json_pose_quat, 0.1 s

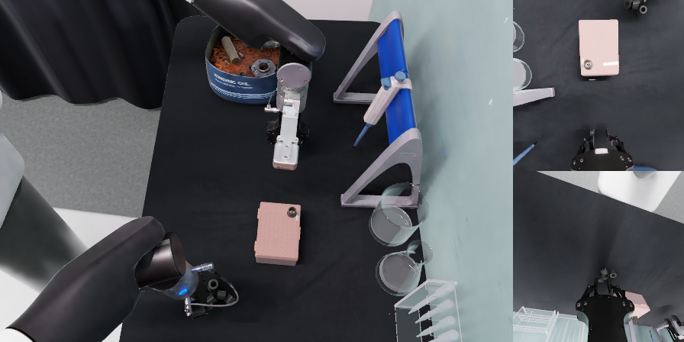R 416 -113 62, 17 6 -98, -33 94 0, 24. L 538 234 61, 0 -7 -100, -100 -2 0, 30. Camera 533 -286 888, -6 48 -88, 99 12 0
{"right": {"position": [0.416, -0.113, 0.062], "rotation": [0.086, -0.166, 0.982, 0.014], "gripper": 0.024}, "left": {"position": [0.538, 0.234, 0.061], "rotation": [0.024, 0.714, -0.700, 0.025], "gripper": 0.030}}

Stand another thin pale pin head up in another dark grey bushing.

{"right": {"position": [0.409, -0.120, 0.058], "rotation": [0.119, -0.278, 0.953, 0.034], "gripper": 0.023}, "left": {"rotation": [0.024, 0.713, -0.700, 0.025]}}
